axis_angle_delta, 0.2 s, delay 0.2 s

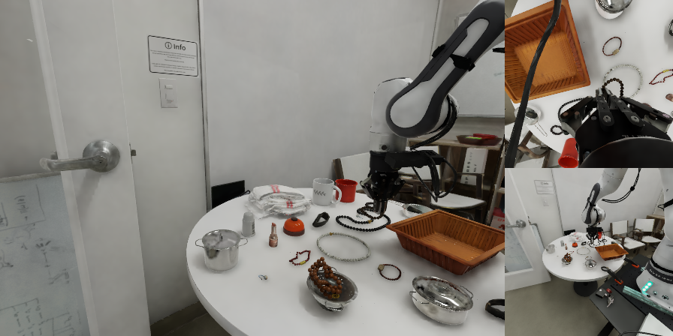R 572 -101 119, -3 0 -100, 62 78 -2, 6. Camera 430 639 403, 61 -75 -25, -78 -63 1

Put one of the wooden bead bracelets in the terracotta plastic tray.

position: -6.6 -4.0 3.1; rotation: 0.07 -0.76 0.65 1.9; gripper: 0.0
